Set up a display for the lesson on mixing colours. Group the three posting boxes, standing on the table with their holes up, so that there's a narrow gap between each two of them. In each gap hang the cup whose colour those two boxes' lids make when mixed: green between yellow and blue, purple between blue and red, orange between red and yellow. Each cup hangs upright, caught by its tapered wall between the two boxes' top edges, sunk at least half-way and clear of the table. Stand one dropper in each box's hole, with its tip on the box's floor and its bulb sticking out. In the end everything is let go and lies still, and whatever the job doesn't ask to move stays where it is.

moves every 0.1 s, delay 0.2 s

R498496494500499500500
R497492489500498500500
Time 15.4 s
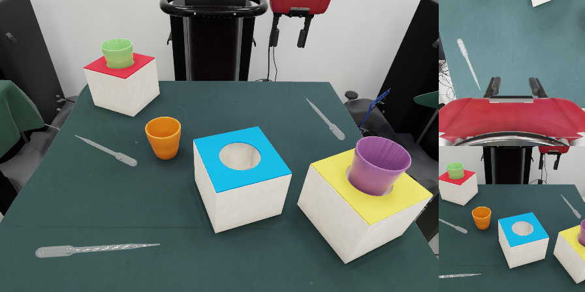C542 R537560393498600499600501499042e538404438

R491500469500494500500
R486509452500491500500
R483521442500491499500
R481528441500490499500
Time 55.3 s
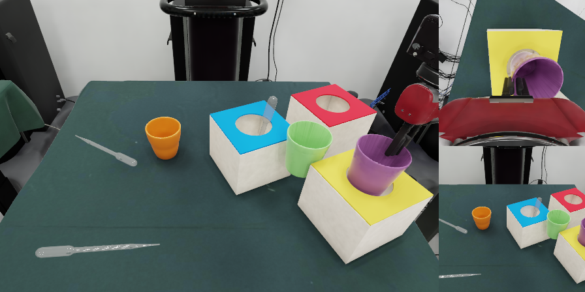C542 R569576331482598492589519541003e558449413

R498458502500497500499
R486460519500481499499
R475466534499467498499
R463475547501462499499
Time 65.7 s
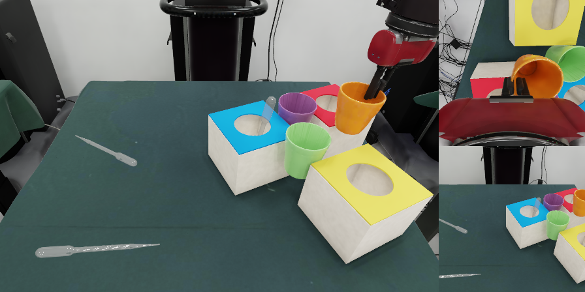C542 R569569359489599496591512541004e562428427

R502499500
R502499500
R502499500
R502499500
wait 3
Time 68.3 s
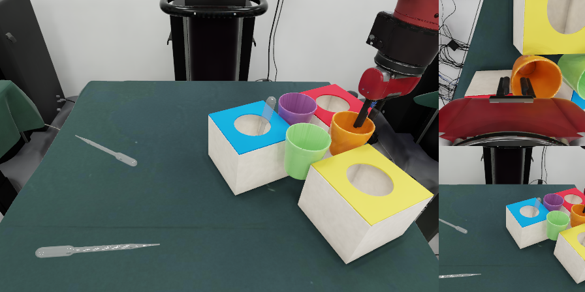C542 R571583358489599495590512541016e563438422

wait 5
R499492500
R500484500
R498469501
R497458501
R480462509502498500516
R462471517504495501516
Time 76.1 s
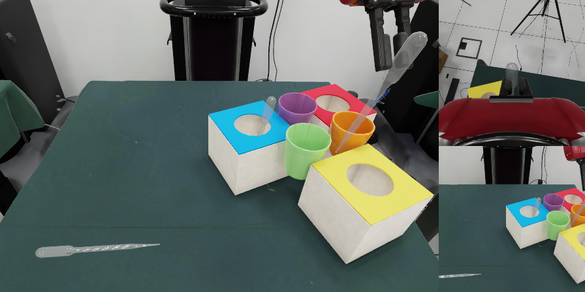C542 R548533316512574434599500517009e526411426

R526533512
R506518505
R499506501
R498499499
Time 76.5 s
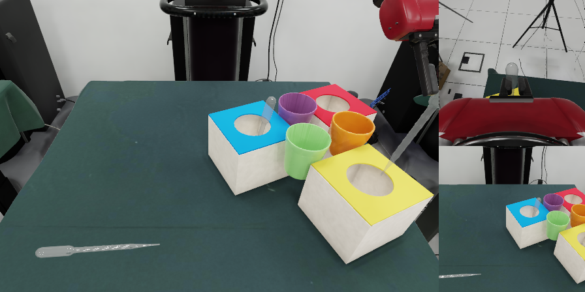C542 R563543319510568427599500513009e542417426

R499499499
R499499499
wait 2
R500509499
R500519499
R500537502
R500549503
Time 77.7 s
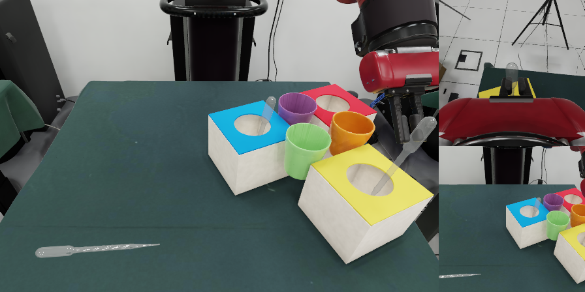C542 R562562318509567426599500512009e542429416

R500518497
R500513496
R500508498
R499504499
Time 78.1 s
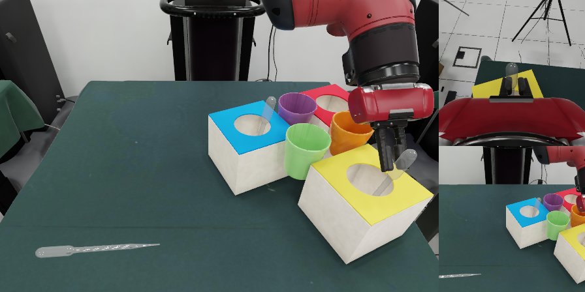C542 R563572318509568427599500512009e541438410

hold
hold
hold
R500500500500500501520
R500500500500500501520
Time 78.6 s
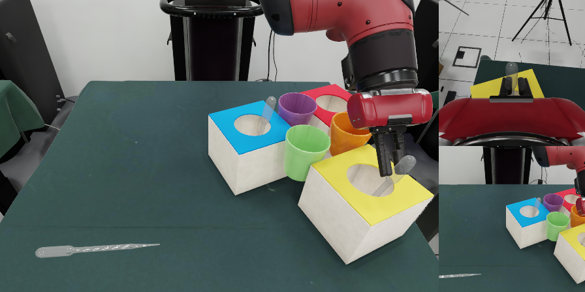C542 R563574317509568427599500512009e541439409

R501500501500500500511
hold
hold
hold
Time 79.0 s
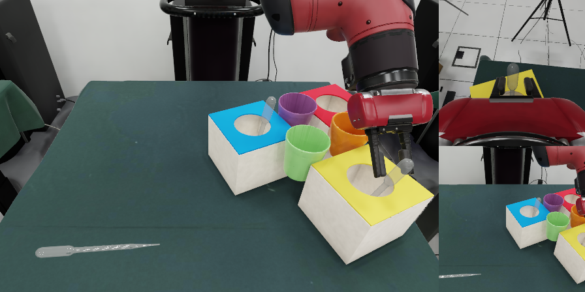C542 R563574317509568427599500512027e541439410

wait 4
R500492500
R500483500
R500462499
R500445498
R498444496
R495453496499502500500
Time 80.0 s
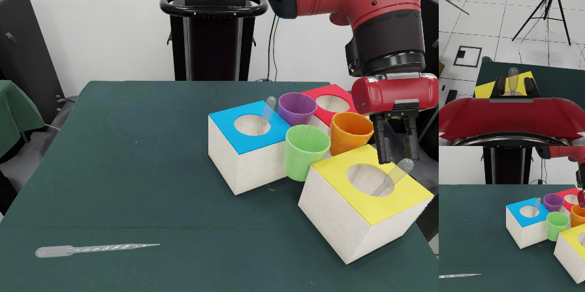C542 R563565318509569428599500512027e542433413

R474477497504509500500
R456492496508515500500
R443507496511518499500
R438514495512520498500
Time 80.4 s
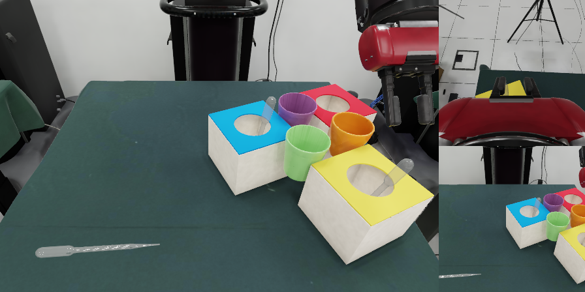C542 R555552317503571430600499504027e544423421

R434521495512521497500
R434523494512521497500
R434526495512521496500
R435527494511521495500
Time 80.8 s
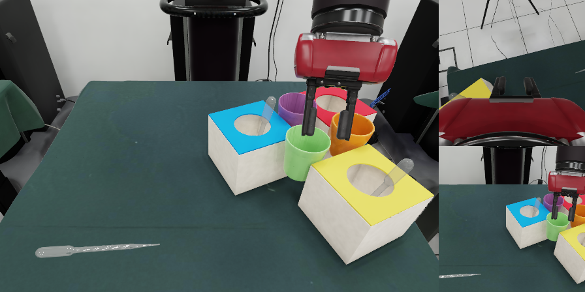C542 R530557316489583445596496474027e549428420

R435529495510520494500
R432530494509520494500
R429531495509521492500
R428531495509521492500
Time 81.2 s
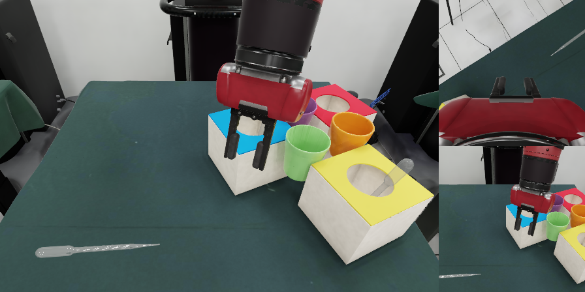C542 R506567314484592463584493445027e549442411

R427532495508521491500
R427533494506521491500
R426534496505522490500
R426534496505521489500
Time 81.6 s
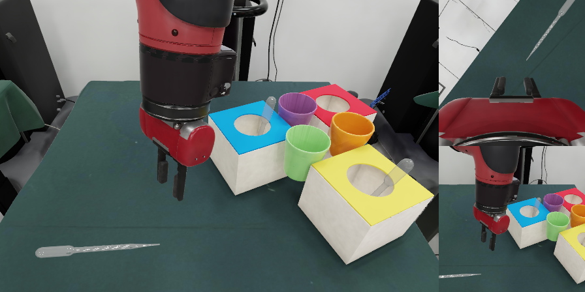C542 R481579312489597479562490422027e536460400

R427536496504521489500
R426538497503521489500
R432539499502519490500
R436539499501518490500
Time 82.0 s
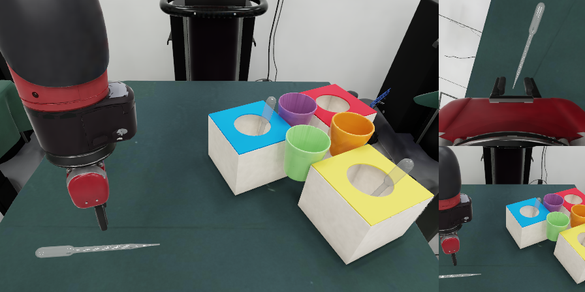C542 R456591310500599487534487407027e513478392

R456532501501512493500
R470526503500506497500
R487513502
R496504500
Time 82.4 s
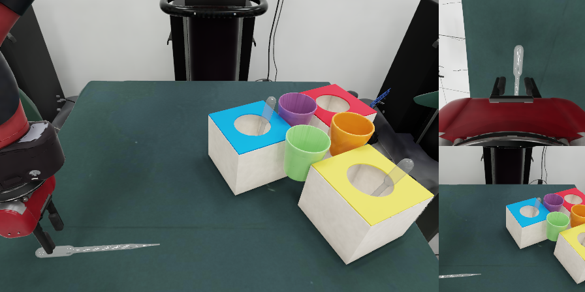C542 R437604309509599487512486402027e492496392

hold
R499498499
hold
hold
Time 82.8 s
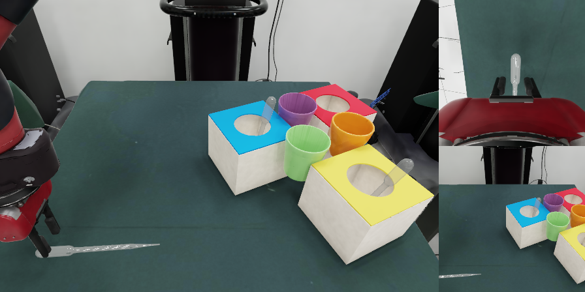C542 R435606310509599487511486402027e490500392

R500507500
R500515500
R500521501
R499521502
R499513501500501500484
R499505501500501500484
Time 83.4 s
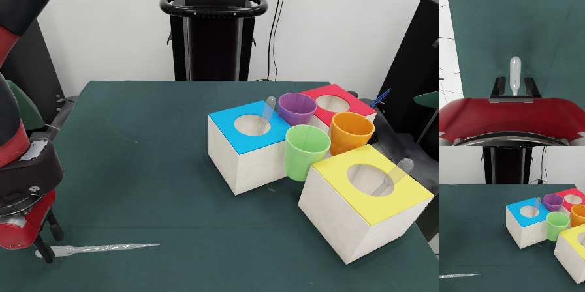C542 R435611309509599487511486402027e488504393

R499500500500500500491
hold
hold
hold
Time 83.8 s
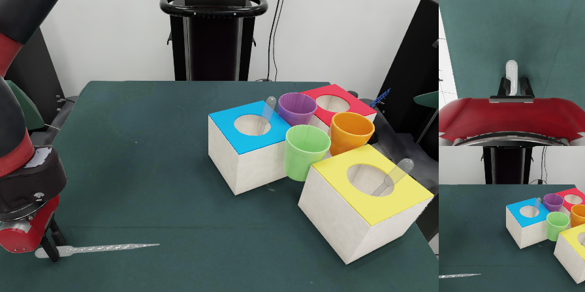C542 R435614310509599487510486401013e488506394

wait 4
R500492500500500500495
R500483500500500500495
R504461500500498501495
R509444501500497502495
R521433504499493505495
R531432508498489508508
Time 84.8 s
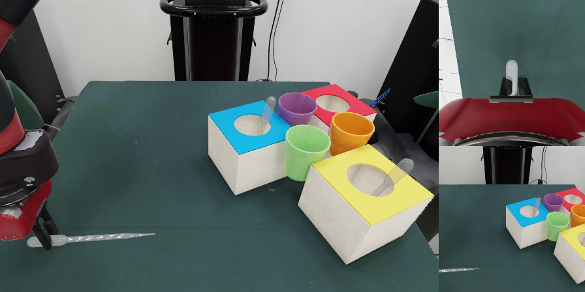C542 R434605311509599488511487401009e491496392

R544436514498486510500
R551440517498483512500
R558446520497482512500
R561450522495481513500
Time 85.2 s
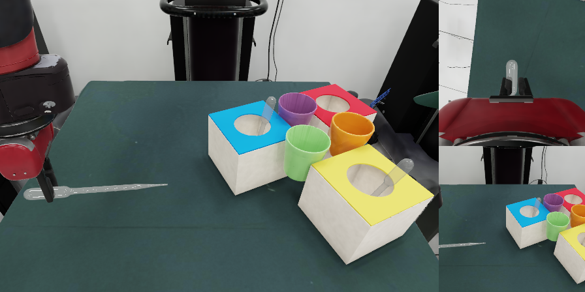C542 R443581317498599486529488405009e507467393

R564454525494480513500
R567457526493479513500
R568460527492478512500
R569463529491478511500
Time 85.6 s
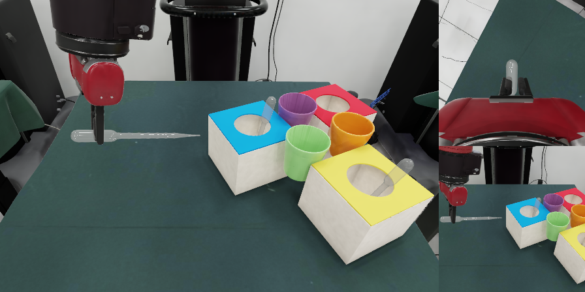C542 R462563326482596477556491418009e528440405

R569465529489478510500
R568467530488478510500
R567469531487478508500
R563471531486477508500
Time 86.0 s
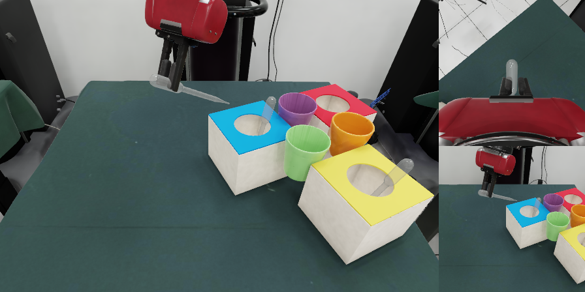C542 R487549336475587457580494441009e535416424

R561474531485477507500
R561477532485478506500
R562481533484477505500
R564484534483477504500
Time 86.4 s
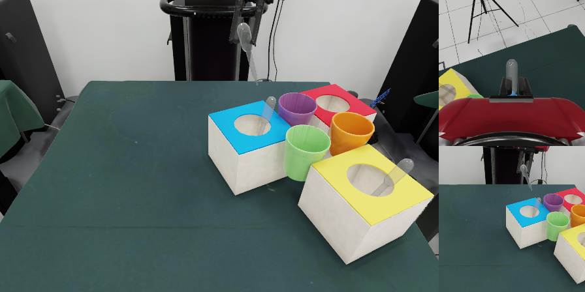C542 R512538348482572432596496471009e531402438

R565489535483477502500
R567493536484476501500
R568502537484476499500
R568508538484476498500
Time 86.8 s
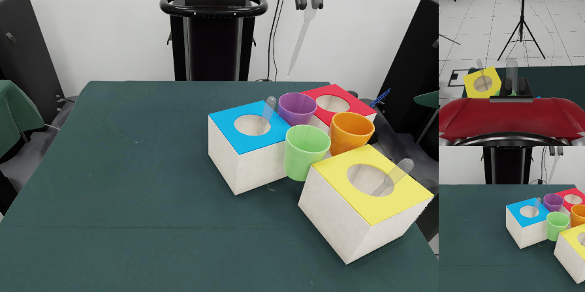C542 R536530359504550413600498503009e532401441

R561526536488478497500
R553537532490481496500
R531539520496489498500
R515536512501495499500
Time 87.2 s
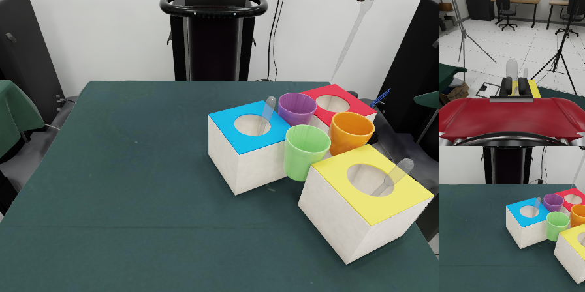C542 R561532371533526409594501535009e537412428

R506517505
R503508504
R503501502
R502500502
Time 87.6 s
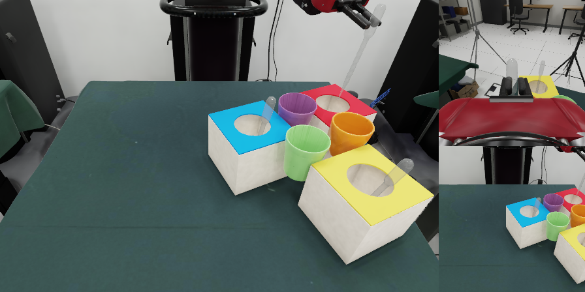C542 R567542375539524411591500541009e539426417

R502500502
R502500502
R502500501
hold
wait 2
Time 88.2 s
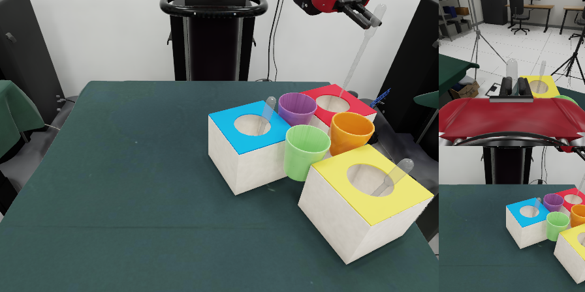C542 R567542375540524412591500541009e539427416

hold
R500509500
R500518500
R500536501
R500548502
R500555503
R499555503
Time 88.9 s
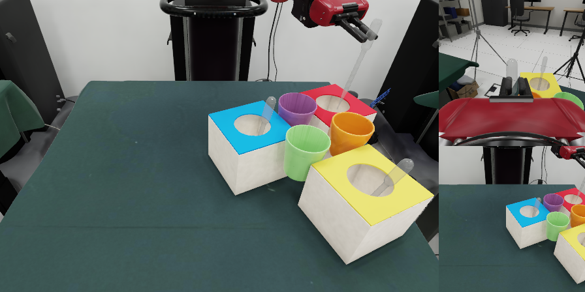C542 R567550374540522411591500542009e540437411

R499542501
R500530500
R501517498
R502513497
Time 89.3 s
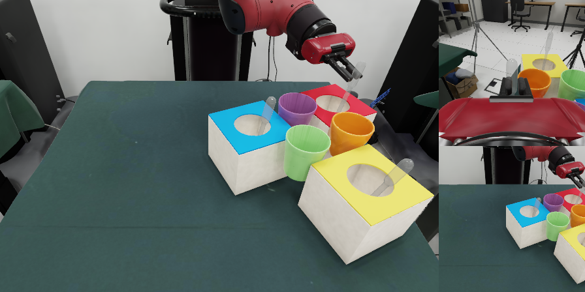C542 R567568375540524412591500541009e540456402

R501507497
R501503499
hold
hold
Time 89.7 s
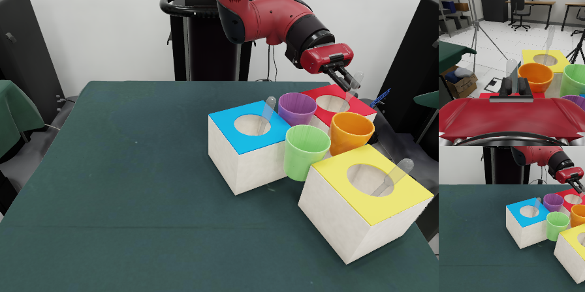C542 R568572374540524412591500542009e540460401

R500500499500501500520
R500500499500501500520
R500500500500500500511
hold
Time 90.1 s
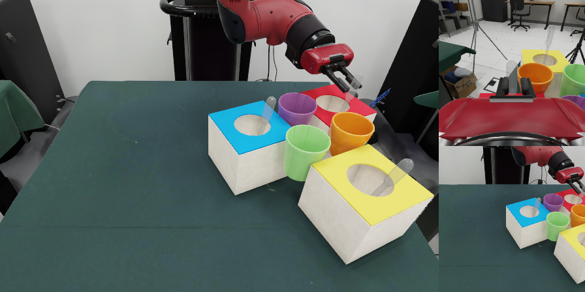C542 R568572374540524411591500541022e540460401

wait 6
R500491501
R499482502
R496461508500500500515
R492444515500500500515
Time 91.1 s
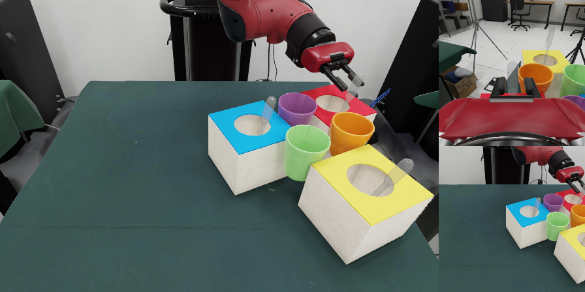C542 R568571374540524412591500541028e540457402

R486440525499500500508
R482443531
R484464527
R487481518
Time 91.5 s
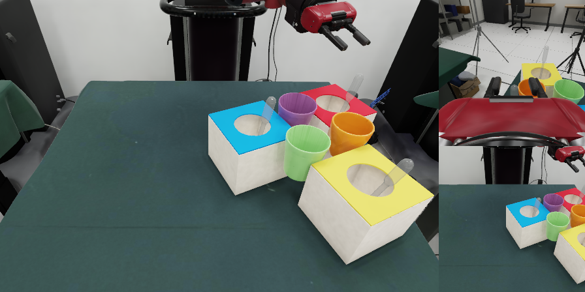C542 R565551383541524412591499542041e539441408

R493494508
R497499502
R498499499
R498499499
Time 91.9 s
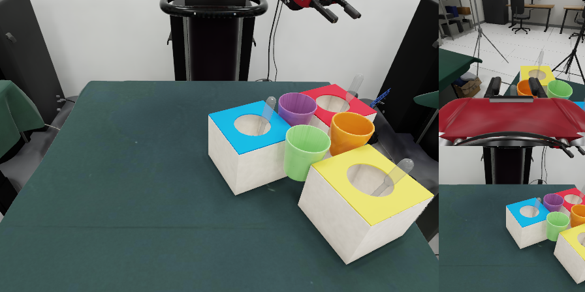C542 R561544390541524412591500542041e538434411

R499499499
hold
hold
hold
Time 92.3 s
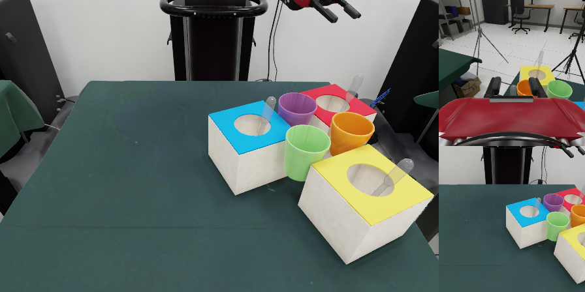C542 R561544390540524412591500542041e538434411

hold
hold
hold
hold
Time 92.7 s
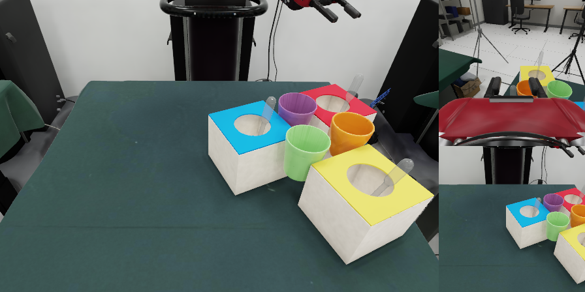C542 R561544389540524412591500542041e538434412

hold
hold
hold
hold
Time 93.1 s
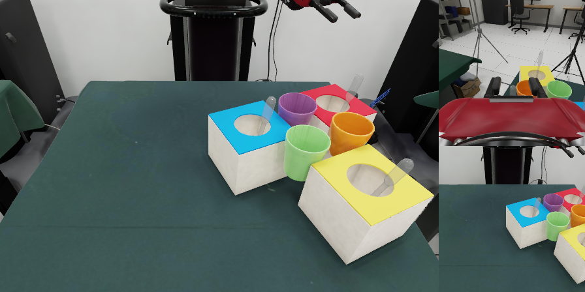C542 R561544389540524412591500541041e538434412

done
